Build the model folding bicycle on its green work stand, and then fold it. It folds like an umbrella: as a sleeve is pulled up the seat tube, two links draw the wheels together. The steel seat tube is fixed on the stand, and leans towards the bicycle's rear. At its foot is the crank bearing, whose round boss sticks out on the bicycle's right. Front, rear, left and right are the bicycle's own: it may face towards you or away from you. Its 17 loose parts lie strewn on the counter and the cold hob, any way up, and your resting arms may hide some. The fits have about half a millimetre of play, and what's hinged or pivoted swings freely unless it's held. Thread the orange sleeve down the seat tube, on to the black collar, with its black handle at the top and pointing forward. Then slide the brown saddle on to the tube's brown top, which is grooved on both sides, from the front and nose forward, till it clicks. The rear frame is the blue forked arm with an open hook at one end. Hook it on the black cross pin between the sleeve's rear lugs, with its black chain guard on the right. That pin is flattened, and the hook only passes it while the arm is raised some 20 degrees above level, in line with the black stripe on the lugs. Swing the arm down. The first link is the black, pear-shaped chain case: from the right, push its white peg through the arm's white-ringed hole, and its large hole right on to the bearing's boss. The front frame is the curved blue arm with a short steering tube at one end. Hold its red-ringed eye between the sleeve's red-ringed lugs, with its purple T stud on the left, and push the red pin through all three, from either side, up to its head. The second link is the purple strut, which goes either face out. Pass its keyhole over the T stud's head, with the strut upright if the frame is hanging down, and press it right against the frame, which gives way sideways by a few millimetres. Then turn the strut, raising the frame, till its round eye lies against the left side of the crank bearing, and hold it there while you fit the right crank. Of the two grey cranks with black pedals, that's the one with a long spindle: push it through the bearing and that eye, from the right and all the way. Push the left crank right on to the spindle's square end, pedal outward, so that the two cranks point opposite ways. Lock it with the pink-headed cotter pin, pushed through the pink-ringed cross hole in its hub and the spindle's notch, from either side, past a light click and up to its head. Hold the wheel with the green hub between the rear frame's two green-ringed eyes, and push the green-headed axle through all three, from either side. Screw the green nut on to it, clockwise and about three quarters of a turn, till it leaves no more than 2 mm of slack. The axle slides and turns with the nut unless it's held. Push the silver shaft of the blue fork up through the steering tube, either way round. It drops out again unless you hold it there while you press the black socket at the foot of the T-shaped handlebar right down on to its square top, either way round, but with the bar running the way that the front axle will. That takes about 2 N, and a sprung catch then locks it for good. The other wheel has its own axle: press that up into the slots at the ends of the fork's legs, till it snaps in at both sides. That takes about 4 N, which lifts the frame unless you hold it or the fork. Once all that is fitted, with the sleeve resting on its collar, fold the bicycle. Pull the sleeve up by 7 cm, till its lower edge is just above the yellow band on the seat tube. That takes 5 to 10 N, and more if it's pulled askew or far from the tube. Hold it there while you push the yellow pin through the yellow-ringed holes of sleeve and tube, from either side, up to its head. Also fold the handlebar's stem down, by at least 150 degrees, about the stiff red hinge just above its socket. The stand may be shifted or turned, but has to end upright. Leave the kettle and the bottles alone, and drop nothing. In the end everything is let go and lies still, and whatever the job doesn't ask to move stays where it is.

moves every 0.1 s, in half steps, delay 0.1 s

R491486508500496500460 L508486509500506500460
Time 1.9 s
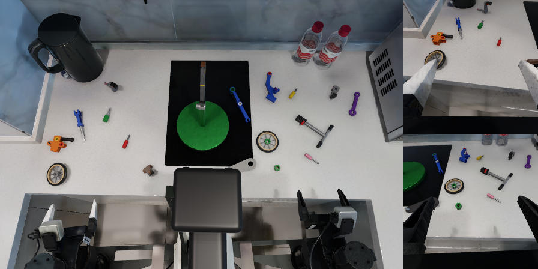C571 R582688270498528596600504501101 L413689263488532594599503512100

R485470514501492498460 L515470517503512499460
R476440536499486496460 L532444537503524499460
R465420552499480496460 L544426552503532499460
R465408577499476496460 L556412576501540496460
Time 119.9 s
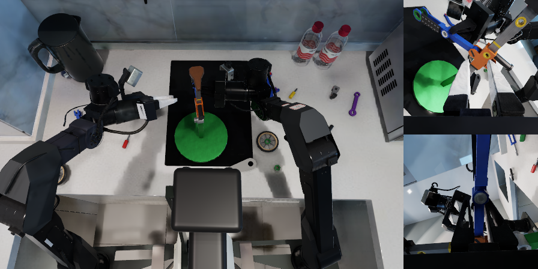C571 R496681345400507506504592462012 L483666331587533538550437440017

R501520484435498494490
R502518480435498494490
R501516477437498493490
R502514475435498492490
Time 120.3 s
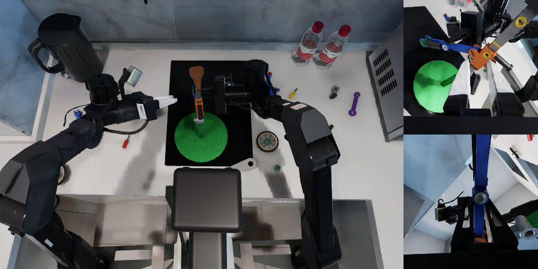C571 R496686341401514501508564424012 L483666331587533538550437440017

R502512475435498492490
R502508473435500492490
R503504471435500492490
R503500478451498495490
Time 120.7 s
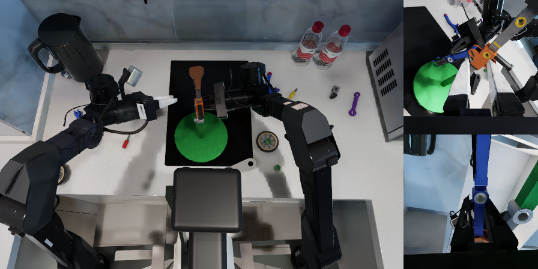C571 R497689336402518493511521403012 L483666331587533538550437440017

R500498485468498496490
R500498494484500499490
hold
hold
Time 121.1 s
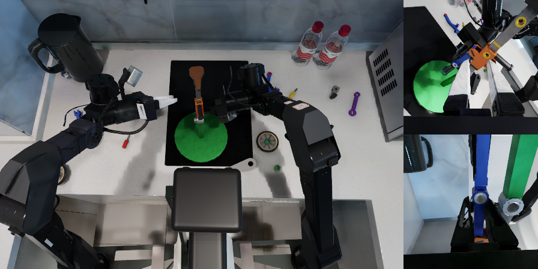C571 R497689333402519489511500401012 L483666331587533538550437440017

hold
hold
R498498499500500500514
R498498499500500500510
R502500501502500501507
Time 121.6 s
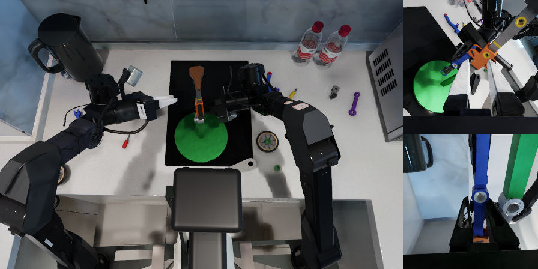C571 R497688333402519489511500401017 L483666331587533538550437440017

R506504502
R513504504
R520502504
R532504504505502497500
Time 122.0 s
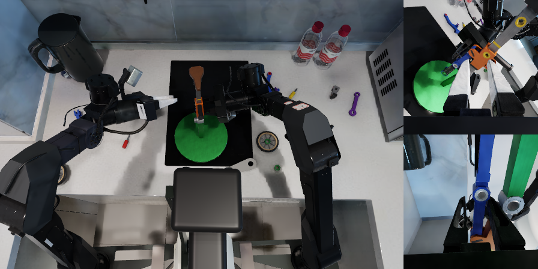C571 R497688333402518489512502401021 L483666331587533538550437440017

R544506506512502495500
R548512501530500491500
R545520497548498488500
R535528488567492481536
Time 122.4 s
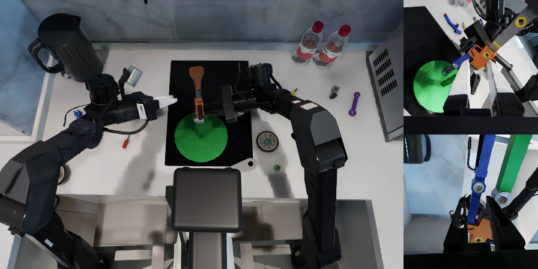C571 R504689333403523491514521403021 L483666331587533538550437440017

R527534481579486477536
R525536474581478475522
R528538471581474475500
R531538468578470472500
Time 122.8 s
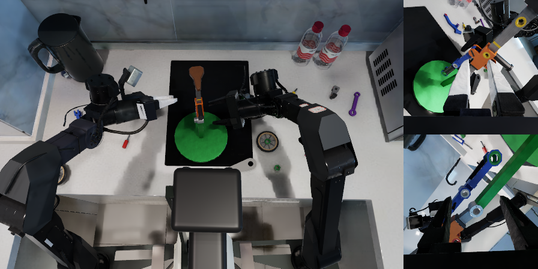C571 R510695330409540499531569434056 L483666331587533538550437440017

R532538466577466470500
R534534465573460469500
R537536461571456468500
R540536458567450467500
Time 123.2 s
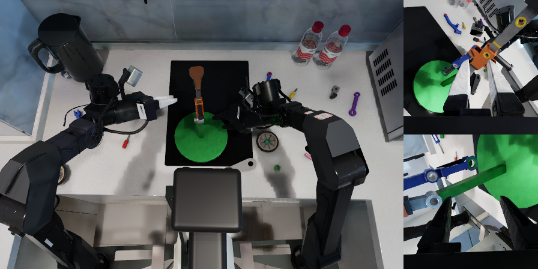C571 R516702324419558505558581494056 L483666331587533538550437440017

R541536456563448466500
R543532457560444464500
R546532456558440464500
R548530454553436464500
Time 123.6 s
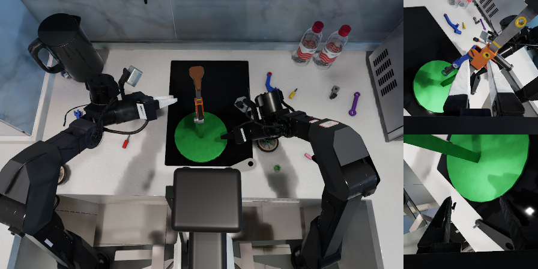C571 R524709317433574508565553555056 L483666331587533538550437440017

R551530453549434463500
R553528452545432464500
R554526450543428463500
R554524450537426463500
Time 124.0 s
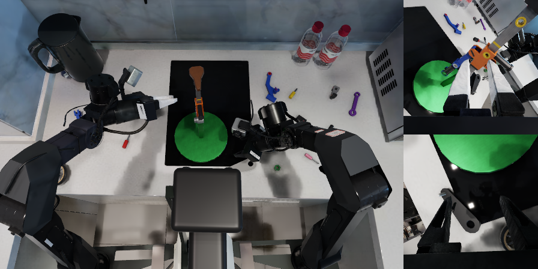C571 R534714309450586510533509594056 L483666331587533538550437440017

R554522450532426464500
R547518456525438468500
R541514463517448474500
R527510475509466484500
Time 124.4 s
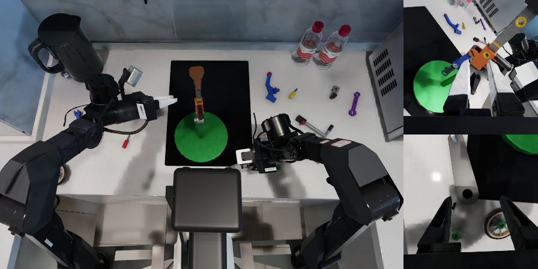C571 R544718301466594510483483597056 L483666331587533538550437440017

R518508483503484490500
R509504490500494494500
R506502495
R503502497
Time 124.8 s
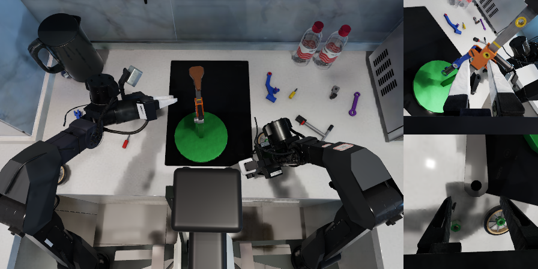C571 R546718299471595510471481594056 L483666331587533538550437440017

R503504497
R503502497
R503502497
R503502497
R503502497
R503502497
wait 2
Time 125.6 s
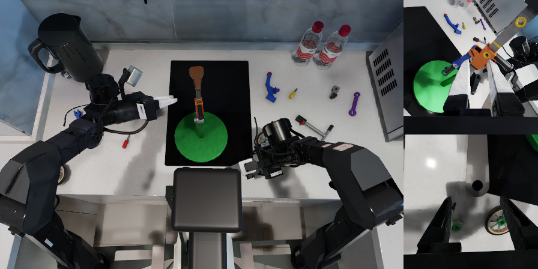C571 R547719298471595509471482594056 L483666331587533538550437440017

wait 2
R496506499501502492500
R491510495502504482500
R480510490506506466500
R477510486512506456500
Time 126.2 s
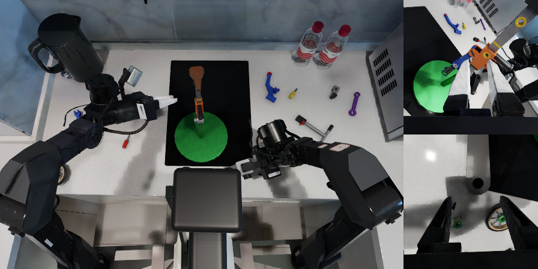C571 R547719298482598512473483595056 L483666331587533538550437440017

R468498488519502460500
R468490490524500465500
R473490493517498478500
R479496493507496490500
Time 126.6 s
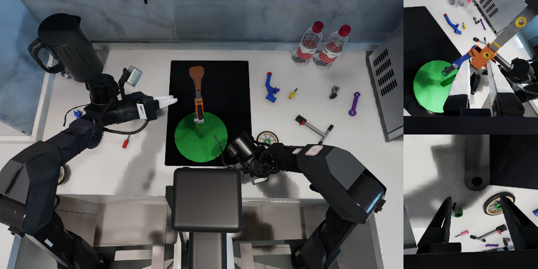C571 R543719297510596526472477593056 L483666331587533538550437440017

R492500498
R496500499
hold
hold
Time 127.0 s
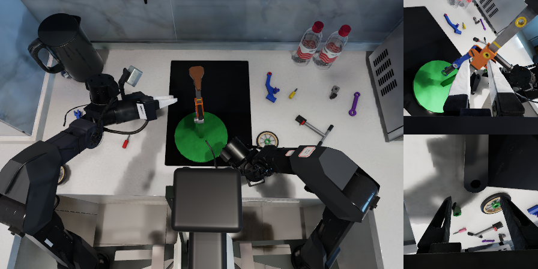C571 R542718297512595529470476592056 L483666331587533538550437440017

R501516503498500499500
R504528508494500498500
R507548513490500499500
R512560516488500498500
R515556513490502497500
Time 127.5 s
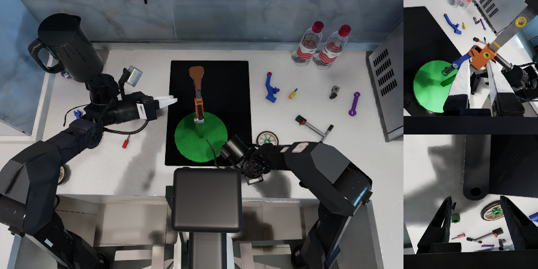C571 R541724298512596525469480593056 L483666331587533538550437440017

R514548509495502496500
R509532505
R506522502
R504510501
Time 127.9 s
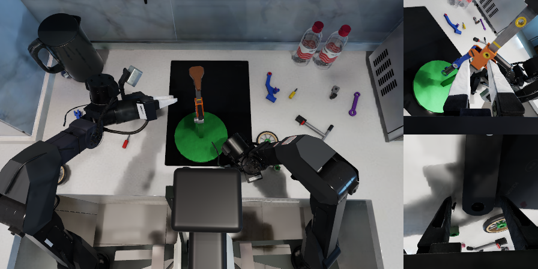C571 R543731300514596523469483593056 L483666331587533538550437440017

R504504501
R504502501499500502460
R502502501499500502460
R504502501500502500460
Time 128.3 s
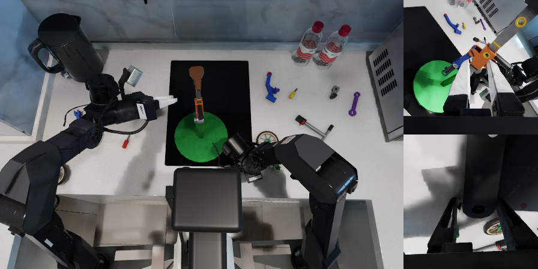C571 R543732300513597522468483593041 L483666331587533538550437440017

R504502501500502500462
R502502501500502500462
R502502501500502500462
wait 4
R502492501 L507498492502506494530
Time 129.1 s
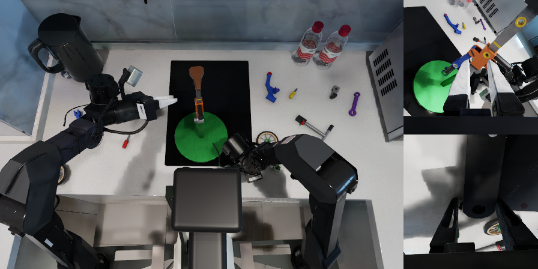C571 R543732300513597522469483593040 L483666331587533538550437440017

R499484502 L516496484504510487530
R491468501501502504490 L523496461506520475518
R482454503503506509490 L528494439509530465500
R460446502508516528490 L521496406510540463500
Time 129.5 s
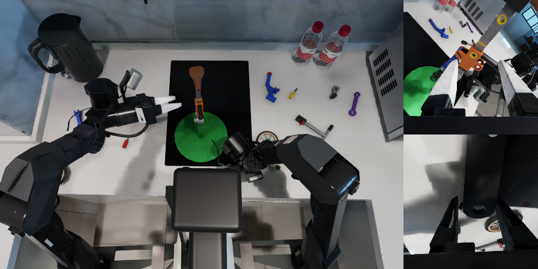C571 R543729300514597521471484594040 L486663326594518530534434433047

R437444499510524543490 L513498380513548464500
R415444498508536561490 L500502368513548471500
R399446495504542573490 L491506369515546478500
R392436489496542580490 L487508395511536487500
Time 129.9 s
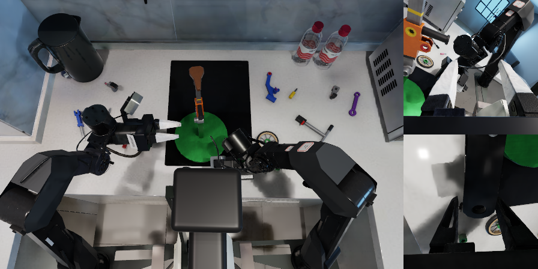C571 R530720300486596525502475597040 L488661303600493498495438422047

R394424483491538583490 L488508425508524494500
R400404479485532586490 L494506458503512497500
R405392470480526588490 L498502480501506498500
R418380461473518586490 L501500492
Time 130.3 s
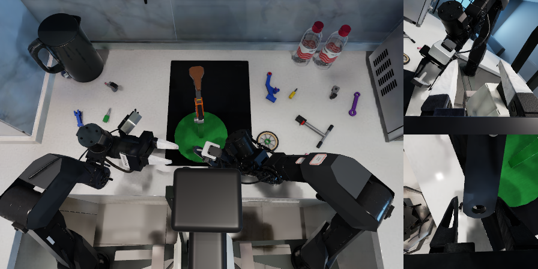C571 R509705297441576526540499592040 L485662291598489484480443420047

R431374453470508583490 L501502496
R451376449469500572490
R467384445471494564490
R481408454479492548490
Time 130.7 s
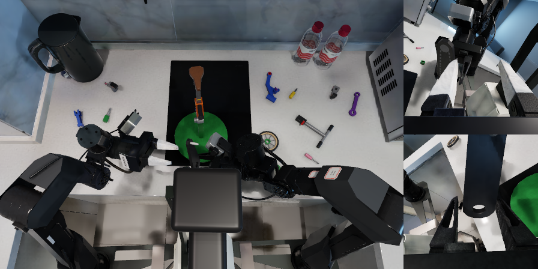C571 R496681289410540518535543583040 L485662290598489483480443420047

R491432463485492535490
R497462478492494518490
R499484489500496506490
R500494494
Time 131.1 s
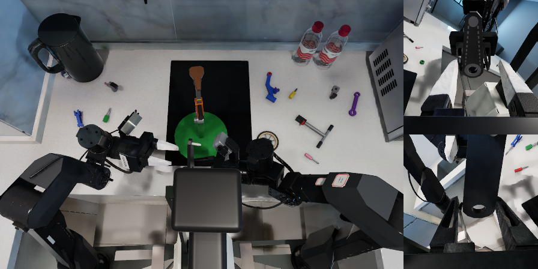C571 R494671283403523511522557579040 L485662290598489483479443421047

R500494494
R499494496
R499494496
R499494496
R499494496
R499496496
R499496496
R499498497
R499496497
hold
L510498501
L519496500
L533492496503500499500
